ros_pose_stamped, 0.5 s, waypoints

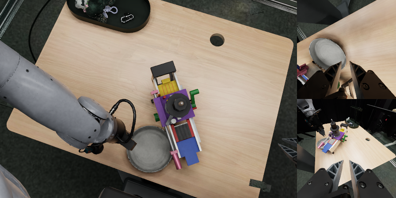R 302 -250 202, 31 70 -64, 92 -40 1, 14. L 227 133 51, 16 -30 -94, 36 90 -23, 21. Camera 93 23 937, 27 9 -96, 33 -95 0
right_pose: {position: {x: 0.3019, y: -0.2502, z: 0.2021}, orientation: {x: -0.758, y: -0.497, z: -0.355, w: 0.229}}
right_gripper: {position: 0.0142}
left_pose: {position: {x: 0.2269, y: 0.1325, z: 0.0509}, orientation: {x: 0.170, y: 0.970, z: -0.137, w: 0.108}}
left_gripper: {position: 0.0206}

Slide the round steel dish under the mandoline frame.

right_pose: {position: {x: 0.3020, y: -0.2501, z: 0.2022}, orientation: {x: -0.758, y: -0.496, z: -0.355, w: 0.229}}
left_pose: {position: {x: 0.2343, y: 0.1218, z: 0.0192}, orientation: {x: 0.182, y: 0.967, z: -0.144, w: 0.108}}
left_gripper: {position: 0.0220}
